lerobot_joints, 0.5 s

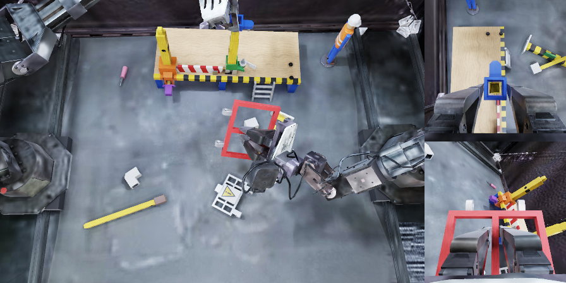R joints 17 4 47 78 -56 -93, 51 -57 143, 62 71 -33, 63 -20 75, 9. L joints 34 28 -38 -18 76 37, 259 -42 257, -4 -49 -87, -100 7 0, 27. Camera -177 20 787, 31 -1 -95, -3 -100 0
{"right_j1.pos": 17.4, "right_j2.pos": 4.4, "right_j3.pos": 46.5, "right_j4.pos": 77.8, "right_j5.pos": -56.1, "right_j6.pos": -92.5, "right_grip.pos": 15, "left_j1.pos": 33.9, "left_j2.pos": 27.7, "left_j3.pos": -37.7, "left_j4.pos": -18.5, "left_j5.pos": 75.6, "left_j6.pos": 37.4, "left_grip.pos": 43}

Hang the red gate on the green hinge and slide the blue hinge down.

{"right_j1.pos": 10.3, "right_j2.pos": 11.4, "right_j3.pos": 38.3, "right_j4.pos": 83.0, "right_j5.pos": -70.8, "right_j6.pos": -107.8, "right_grip.pos": 0, "left_j1.pos": 33.9, "left_j2.pos": 27.7, "left_j3.pos": -37.7, "left_j4.pos": -18.5, "left_j5.pos": 75.6, "left_j6.pos": 37.4, "left_grip.pos": 0}
